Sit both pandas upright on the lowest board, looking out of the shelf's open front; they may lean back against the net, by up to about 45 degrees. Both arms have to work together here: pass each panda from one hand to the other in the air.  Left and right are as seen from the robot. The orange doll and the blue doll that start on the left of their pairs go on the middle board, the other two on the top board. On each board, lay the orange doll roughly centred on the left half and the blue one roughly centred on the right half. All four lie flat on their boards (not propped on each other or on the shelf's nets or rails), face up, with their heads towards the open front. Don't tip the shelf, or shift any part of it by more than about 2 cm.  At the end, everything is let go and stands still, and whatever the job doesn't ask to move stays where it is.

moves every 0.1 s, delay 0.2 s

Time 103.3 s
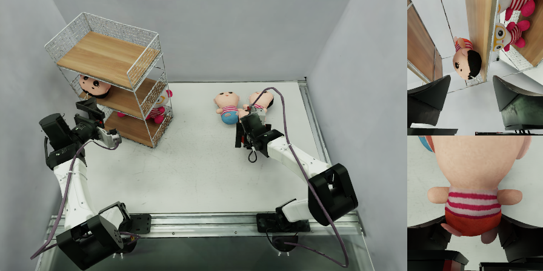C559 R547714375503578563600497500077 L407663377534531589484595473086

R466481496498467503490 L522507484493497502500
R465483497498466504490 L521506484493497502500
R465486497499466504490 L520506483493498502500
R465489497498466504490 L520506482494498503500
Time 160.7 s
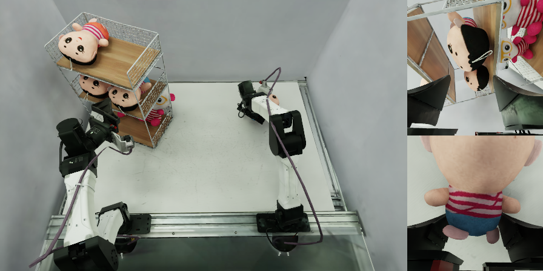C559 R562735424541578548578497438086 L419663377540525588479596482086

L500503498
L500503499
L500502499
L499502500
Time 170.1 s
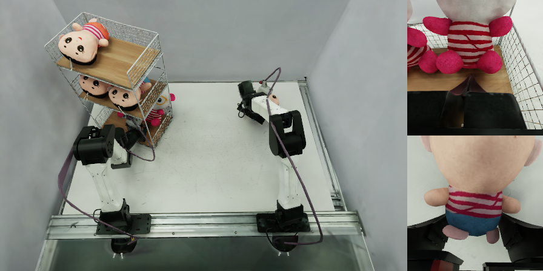C559 R562735424541578548578497438086 L432731406540516590591500459000

L502506507497500500500
L502506506497500500500
L503507506497500500500
L503507506496499500500
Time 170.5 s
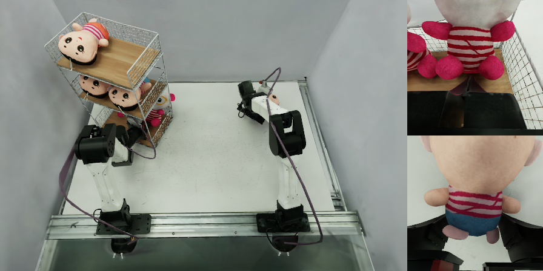C559 R562735424541578548578497438086 L433731409540515590591500459000

L502506506497499500500
L502506506497499500500
L502506507497500500500
L502506507497500500500
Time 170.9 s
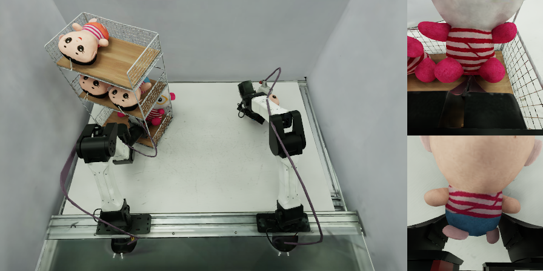C559 R562735424541578548578497438086 L434731411540515590591500459000

L503505507497500500500
L503505507497500500500
L503505506
L502505504
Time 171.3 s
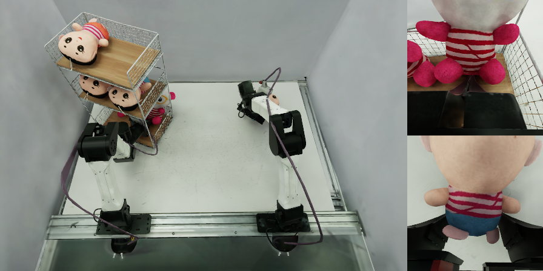C559 R562735424541578548578497438086 L435732414540516590591500459000

L501505502
L500504500
L500504500
L500503500
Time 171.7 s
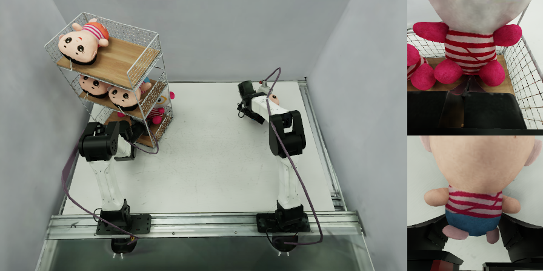C559 R562735424541578548578497438086 L435732415540517590591500459000

L500503500
L500503500
L500503500
L500503500
L500503500
L500502500
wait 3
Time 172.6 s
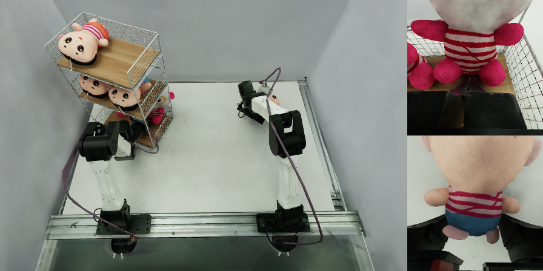C559 R562735424541578548578497438086 L435733415540518590591499459000

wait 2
L501498502
L502498504
L503498506
L503498507
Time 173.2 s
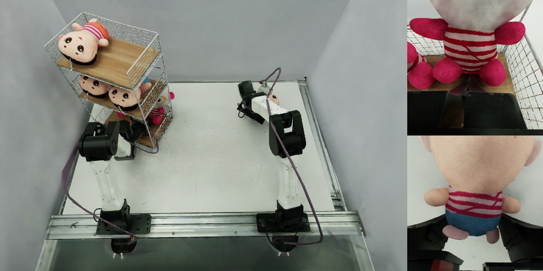C559 R562735424541578548578497438086 L435733415540518590591499460000

L502499505
L501501502
L500502500
L500502500
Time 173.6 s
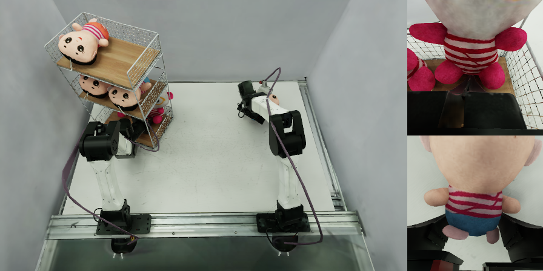C559 R562735424541578548578497438086 L436732417540518590592500460000

hold
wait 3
L501502502
L502501503
L501500503
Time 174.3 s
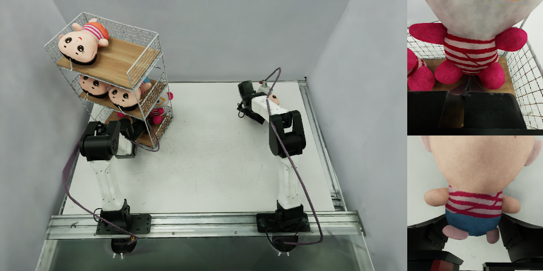C559 R562735424541578548578497438086 L436733417540518590592499460000

L501499502
L496498492
L492497482
L487496470
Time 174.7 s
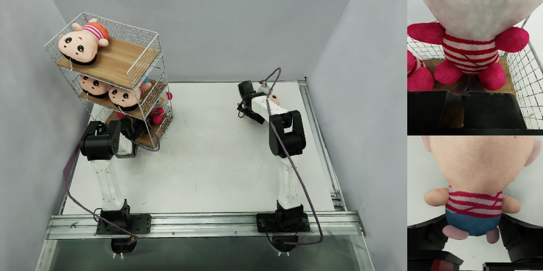C559 R562735424541578548578497438086 L436733417540518590592499460000

L484494460
L479492454
L477490453
L481489457
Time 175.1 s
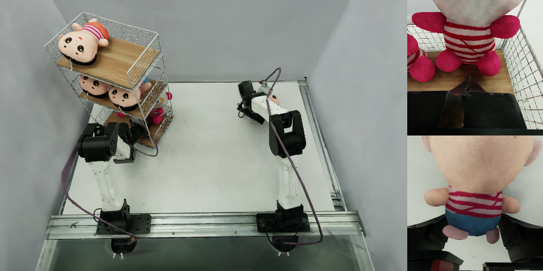C559 R562735424541578548578497438086 L432733408539519590592498461000

L482488458502503501500
L484486459504503501500
L485485461504504502500
L491484472505504502500
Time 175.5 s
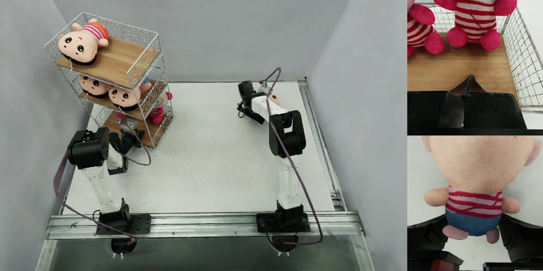C559 R562735424541578548578497438086 L426733396537521590593495463000

L494484477506505503500
L496485479505505503500
L495488477504504503500
L495487479505503503500
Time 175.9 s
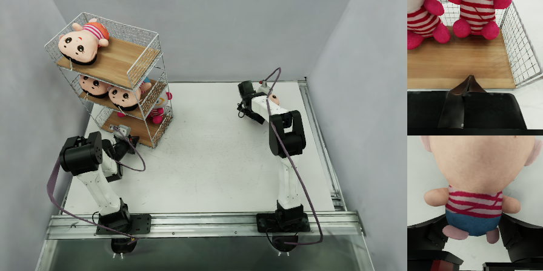C559 R562735424541578548578497438086 L422732388538520590592494462000

L497490482504503503500
L499492483503504502500
L499491485504504502500
L498490486504503502500
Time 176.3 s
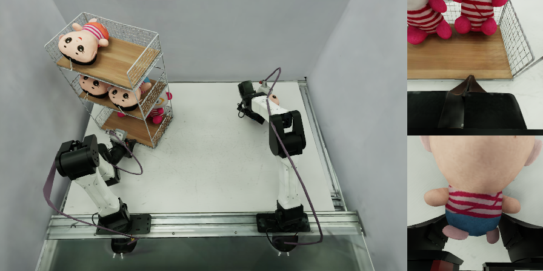C559 R562735424541578548578497438086 L420731385538520590592495462000

L499491485503503503500
L500491487503503503500
L501491489504503503500
L502495490502503502500
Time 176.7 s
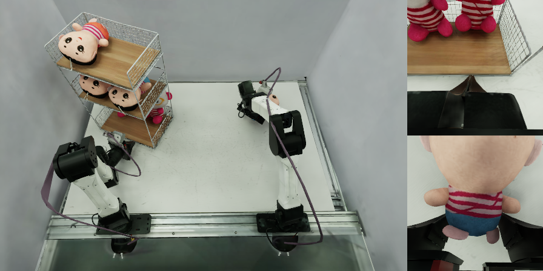C559 R562735424541578548578497438086 L419729382538518591592496462000

L503498491501503501500
L502497492501502502500
L502497492
L502497492
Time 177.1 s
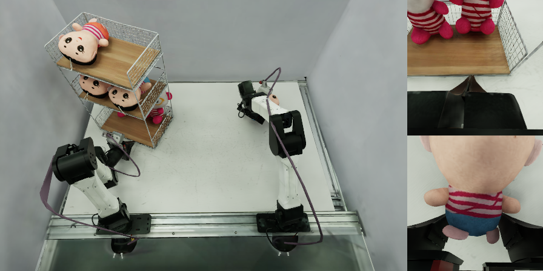C559 R562735424541578548578497438086 L419729382539518590592496461000

L502498492
L502498492
L502498492
L502498492
L502498492
L501497494
L500497497
L501499498
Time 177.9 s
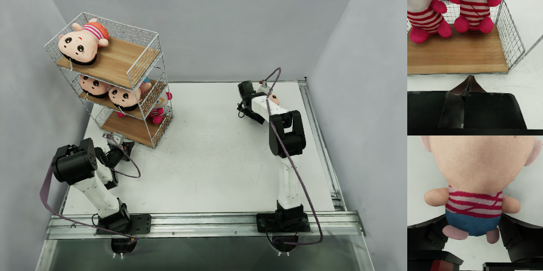C559 R562735424541578548578497438086 L419728380539518590592498461000

L501499498
L501499498
L501500498
L501499498
L501499498
L501499498
L501499498
L501499498
L501500498
L501501498
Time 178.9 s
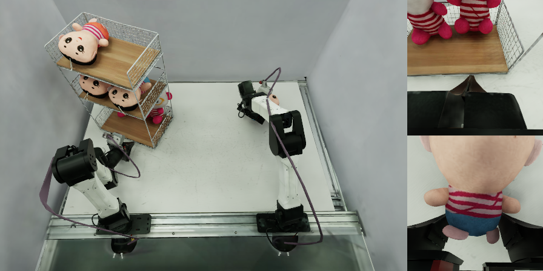C559 R562735424541578548578497438086 L419728380539518590592498460000

L500501498
hold
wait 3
R500500500500500500460
R500500500500500500460
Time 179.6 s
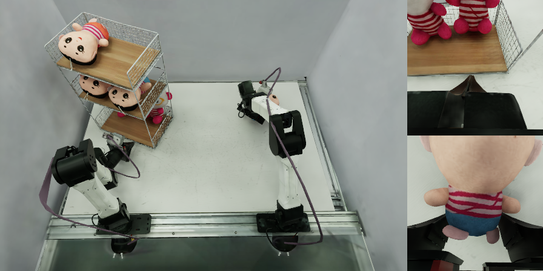C559 R562735424541578548578497438086 L419728380540518590591498460000

R500500500500500500460
R500500500500500500460
R500500500500500500460
R500499500500499500460
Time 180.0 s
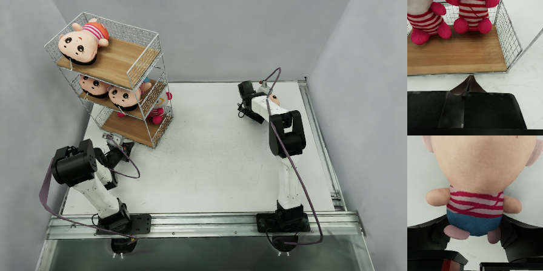C559 R562735424541578548578497438078 L419728380540518590591498460000

R498487497 L502498494501502505500
R496475493499500500490 L504496488501503510500
R492461490499497500490 L505494485502504513500
R489447490499494501490 L505496486502504514500
R484438493501492501490 L505502488500504512500
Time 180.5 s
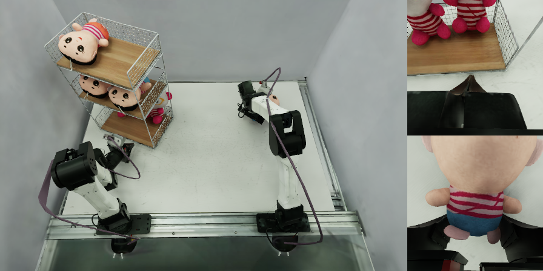C559 R562735422541579545578494438078 L420725377540518590591506458000

R476433498503484503490 L508507486498504513500
R471434500504478505490 L509506486498504515500
R469442498503473505490 L511502486499505516500
R469449498502471505490 L510501487500504516500
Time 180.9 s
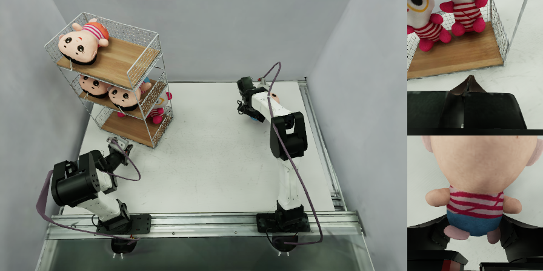C559 R559725418537581545584492446078 L421723373541521589587519455000

R468456498502470505490 L510503488499503516500
R468460496502469505490 L510506487499503515500
R468461496503468505490 L511505488499503515500
R468461494504468505490 L510504488499503515500
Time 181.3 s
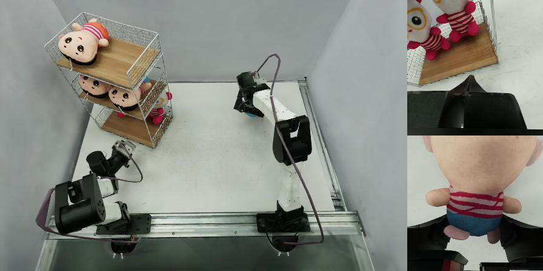C559 R552717416522584549595494468078 L425719370543522588580536452000

R468463493505468505490 L512503488499504516500
R468466491505468505490 L512503487499505516500
R468468491505468505490 L512504485498505515500
R467468492506468506490 L511505484498505515500
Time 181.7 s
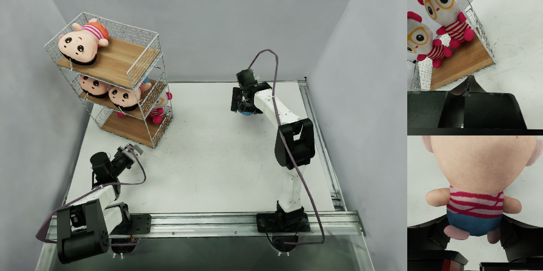C559 R546712414508585552600497491078 L429715368544523587571550450000

R467468492507468506490 L510503484499505514500
R467467491507468506490 L510501484500506514500
R467467490508467507490 L509500483500506514540
R467467489508467507490 L509498483500507514540
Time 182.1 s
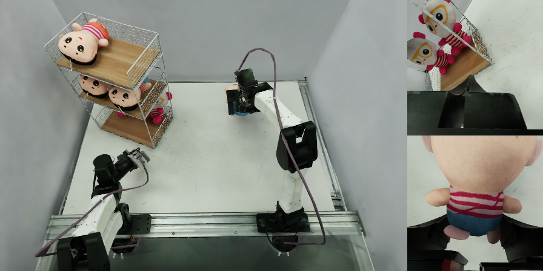C559 R539709410490586550598500520078 L434711363548525584557564449000

R467467487509467507490 L509495483500507515540
R467467486509467507490 L508491484501507515540
R466469483509467508490 L509485485502507515540
R466469483509467508490 L508482485503506515531
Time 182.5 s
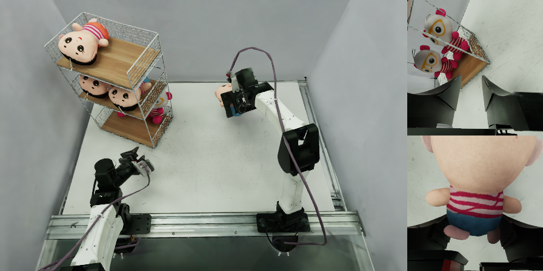C559 R533706407476585547591502542078 L437709358551526582545573448049

R467470480509467508490 L508481484502506515509
R467470479510467509490 L507479484503506515500
R467470477510467509490 L506478484502506515500
R467470475510467510490 L507478484502507515500
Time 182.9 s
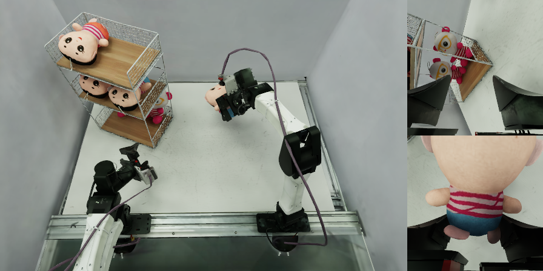C559 R526702402460582540574504567078 L442700353555528578528583451086

R467470475511467510490 L507476484502508516500
R467471473511467511490 L507474484502508516500
R467472472511467511490 L507472484502508515500
R467472471511467512490 L507473485502509515500
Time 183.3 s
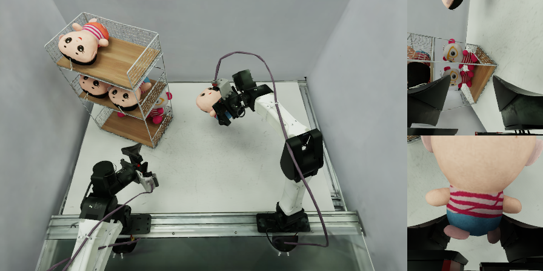C559 R520700396447579531554503584078 L445692348559532574511588454086

R468472470511467512490 L505475486500509515500
R469473468511467513490 L504477488499509516500
R469473466511468514490 L504476489499510516500
R470474464510468515490 L506476488500511515500
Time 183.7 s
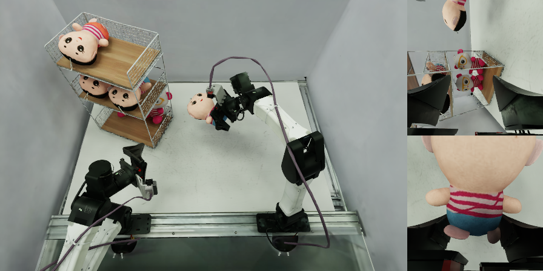C559 R513698390436574520531501595078 L448682342563536568494590458086

R470474463510468516490 L507477488500512514500
R469473462510467516490 L508478488500512514500
R470474460510468517490 L508479490499512514500
R470474458509468518490 L508481491499513514500
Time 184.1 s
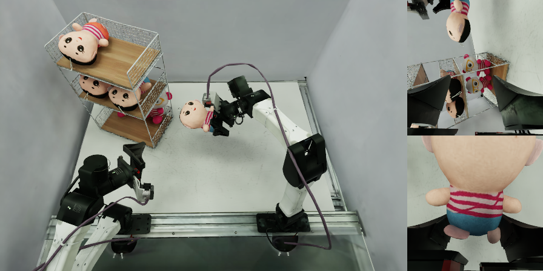C559 R508696382428569507506497600078 L451673338566542562478590462086

R471475456509468519490 L508482493498512513500
R472474456509469519490 L508484493498512513500
R473474456509470520490 L511482498499511511500
R475475458507473519490 L511482502501508509500
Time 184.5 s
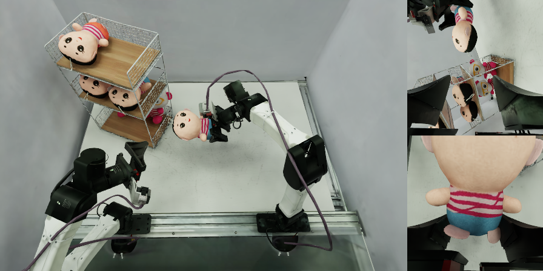C559 R502695373422562492482490598078 L453666335568549554464587466086

R478475463506476518490 L509483507502505507500
R484476472504482515490 L505489508501502505500
R487477475503485514490 L505496508500501504500
R489479476502488513490 L507501507499501503500
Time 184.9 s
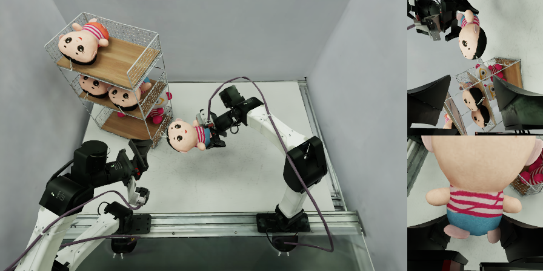C559 R497694366420556480464482592078 L457661334570553548455585472086

R488480476501488512490 L510503507498501503500
R488481476500489512490 L511504507498501502500
R488479478501489512490 L511505509497500502500
R489479478500489512490 L510504511497499501500
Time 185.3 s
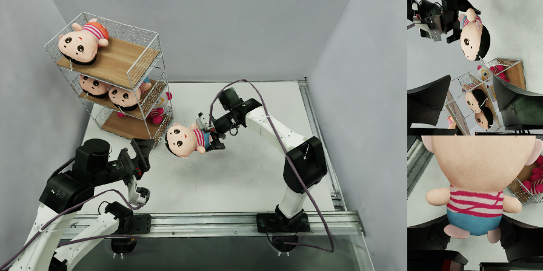C559 R496695363420554476460480589078 L458661334571554546453584474086

R489480478500490512490 L511506511497499501500
R490480479500491511490 L509505511497499501500
R492481481499492510490 L507504510
R493479485499493510490 L504503509498498500500
